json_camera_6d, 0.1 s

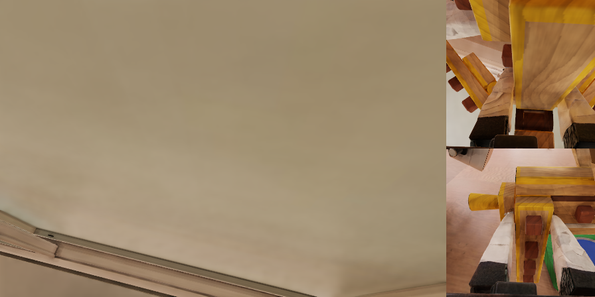R -8 -21 855, 99 3 15, 3 93 -36, 31. L 33 37 820, -12 70 71, 99 2 15, 31. Camera 952, 0 -46 -89
{"right": {"position": [-0.008, -0.021, 0.855], "rotation": [0.147, -0.363, -0.920, 0.029, 0.931, -0.363], "gripper": 0.031}, "left": {"position": [0.033, 0.037, 0.820], "rotation": [-0.089, -0.717, 0.692, 0.988, 0.024, 0.151], "gripper": 0.031}}

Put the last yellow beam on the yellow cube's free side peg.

{"right": {"position": [-0.014, -0.021, 0.854], "rotation": [0.163, -0.365, -0.916, 0.026, 0.930, -0.366], "gripper": 0.000}, "left": {"position": [0.039, 0.037, 0.822], "rotation": [-0.083, -0.716, 0.693, 0.990, 0.020, 0.140], "gripper": 0.000}}
